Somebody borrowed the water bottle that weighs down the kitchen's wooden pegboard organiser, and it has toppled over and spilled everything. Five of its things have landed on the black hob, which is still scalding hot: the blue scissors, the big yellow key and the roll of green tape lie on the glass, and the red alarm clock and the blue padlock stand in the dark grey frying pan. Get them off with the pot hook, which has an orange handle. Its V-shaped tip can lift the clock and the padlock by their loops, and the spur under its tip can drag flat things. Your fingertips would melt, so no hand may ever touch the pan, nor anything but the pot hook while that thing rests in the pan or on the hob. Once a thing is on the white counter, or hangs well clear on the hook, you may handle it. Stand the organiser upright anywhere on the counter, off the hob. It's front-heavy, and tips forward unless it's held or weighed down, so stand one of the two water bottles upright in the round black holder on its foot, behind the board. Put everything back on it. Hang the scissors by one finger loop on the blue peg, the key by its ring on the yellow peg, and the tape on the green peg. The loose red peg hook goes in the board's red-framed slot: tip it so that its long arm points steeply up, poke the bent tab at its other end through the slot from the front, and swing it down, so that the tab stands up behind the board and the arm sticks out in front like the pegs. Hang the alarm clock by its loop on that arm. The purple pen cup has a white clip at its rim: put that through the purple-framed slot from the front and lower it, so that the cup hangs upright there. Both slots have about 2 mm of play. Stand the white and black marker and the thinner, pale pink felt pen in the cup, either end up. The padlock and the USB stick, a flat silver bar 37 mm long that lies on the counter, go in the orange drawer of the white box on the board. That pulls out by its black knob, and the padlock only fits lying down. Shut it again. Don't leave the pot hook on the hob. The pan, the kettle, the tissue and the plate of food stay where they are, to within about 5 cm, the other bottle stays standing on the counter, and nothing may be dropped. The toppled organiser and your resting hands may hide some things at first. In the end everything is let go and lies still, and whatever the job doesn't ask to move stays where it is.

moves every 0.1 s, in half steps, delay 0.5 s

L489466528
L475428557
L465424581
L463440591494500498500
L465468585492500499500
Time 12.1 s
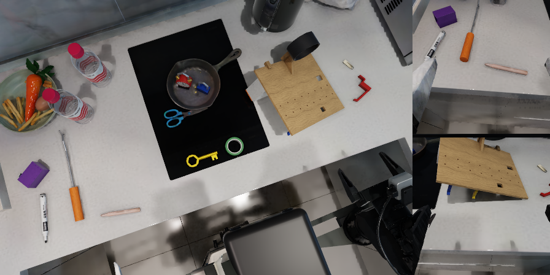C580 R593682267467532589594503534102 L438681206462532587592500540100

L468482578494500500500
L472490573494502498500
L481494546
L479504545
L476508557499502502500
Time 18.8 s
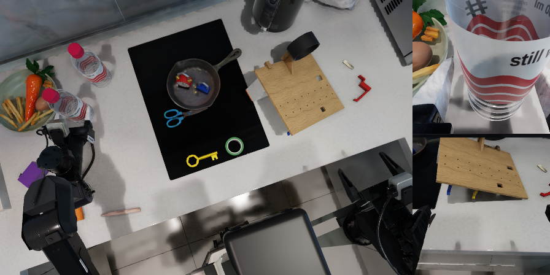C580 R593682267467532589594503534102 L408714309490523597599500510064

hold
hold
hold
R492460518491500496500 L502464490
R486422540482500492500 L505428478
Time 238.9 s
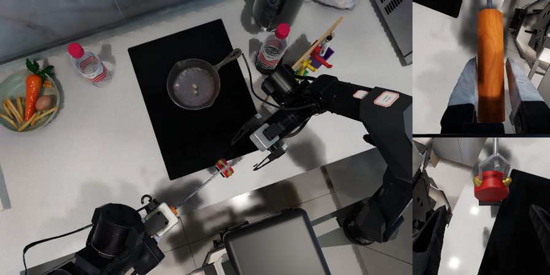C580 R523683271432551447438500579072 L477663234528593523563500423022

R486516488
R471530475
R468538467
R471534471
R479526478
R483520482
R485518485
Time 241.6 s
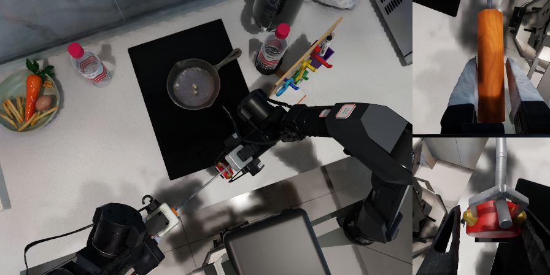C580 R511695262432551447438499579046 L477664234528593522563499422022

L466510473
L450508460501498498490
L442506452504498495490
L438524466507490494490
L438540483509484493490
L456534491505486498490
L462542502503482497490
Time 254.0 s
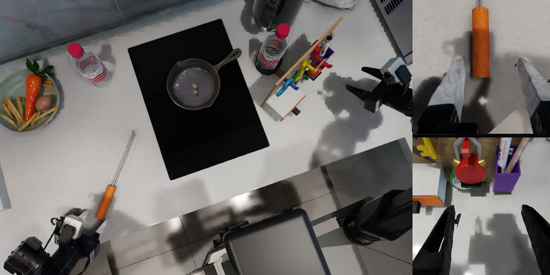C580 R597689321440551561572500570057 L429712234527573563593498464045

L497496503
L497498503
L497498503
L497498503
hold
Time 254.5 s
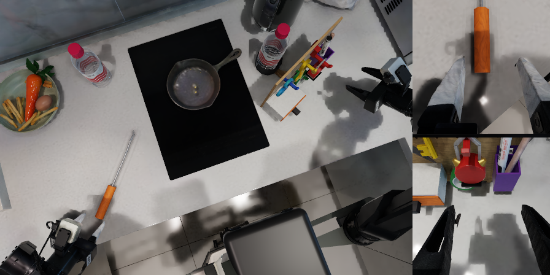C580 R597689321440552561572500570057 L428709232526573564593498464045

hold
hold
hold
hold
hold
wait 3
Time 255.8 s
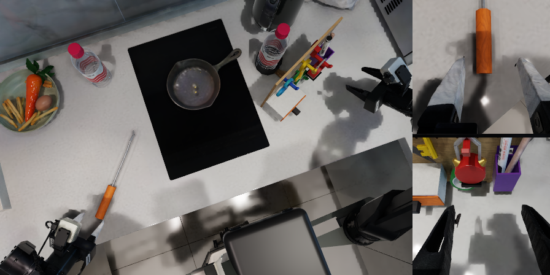C580 R597689321440551561572500570057 L427708233526572564593499464045

done
